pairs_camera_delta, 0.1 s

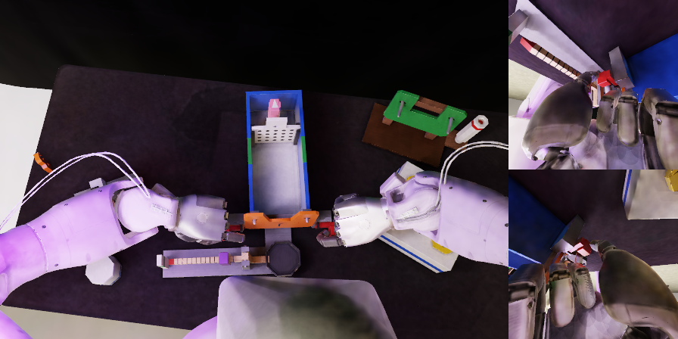R 172 134 971, -29 12 95, 96 1 29, 27, tips -56 -77 196, -50 -108 196, -28 -77 100, -9 -79 93, 10 -87 83. L -62 142 969, 27 27 92, 95 -24 -21, 26, tips -49 78 196, -47 112 196, -23 75 103, -3 77 97, 16 85 87. Camera 1045, 0 -29 -96

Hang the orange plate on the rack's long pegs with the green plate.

R: position x=+2 y=+0 z=-9 grip=+2 thumb thumb_x=+0 thumb_y=+0 thumb_z=+0 index index_x=+0 index_y=+0 index_z=+0 | L: position x=-1 y=-2 z=-8 rotation rx=+0.0 ry=+0.0 rz=+0.0 grip=+3 thumb thumb_x=+0 thumb_y=+0 thumb_z=+0 ring ring_x=+0 ring_y=+0 ring_z=+0
